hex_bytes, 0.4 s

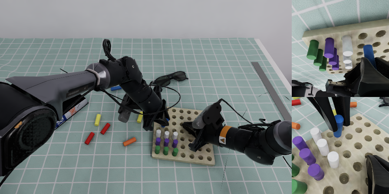R 141 529 309, -61 55 57, 69 1 73, 0. L 66 495 308, 53 84 -10, 23 -3 97, 12. Camera 554, 1 78 63, 100 -2 0

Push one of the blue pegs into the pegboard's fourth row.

800800800800800800FFF8057FB80980D8057FDFFF
